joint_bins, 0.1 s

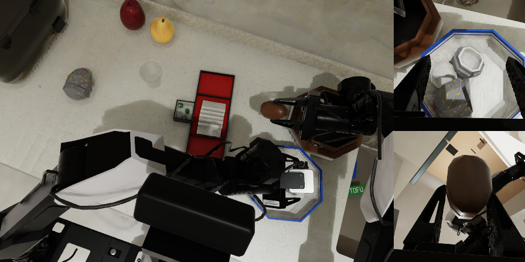R joints 9 135 -120 58 79 49, 424 -108 179, -15 98 -14, -76 -20 -62, 40. L joints -62 128 -87 -17 5 27, 292 -185 165, 33 -77 -55, -94 -30 -14, 77. Camera 156 0 781, 27 8 -96, 32 -95 1

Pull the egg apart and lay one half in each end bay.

128 128 128 128 128 128 92 132 121 150 101 121 138 161
